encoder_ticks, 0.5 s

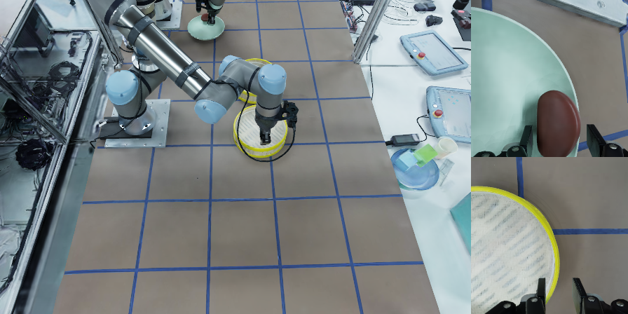R joints 57 -79 109 -121 -90 -32, 509 -544 135, 0 0 -100, 0 -100 0, 30. L joints -103 -98 -134 -61 117 159, 284 297 38, -25 52 -82, 3 85 53, 55. Camera 403 -1102 1009, 0 48 -87, 100 -2 -1
2698,1144,3291,668,1027,1678,30,880,929,522,1351,3374,3860,55

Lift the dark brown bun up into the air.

2698,1144,3291,668,1027,1678,58,878,929,524,1348,3374,3859,36
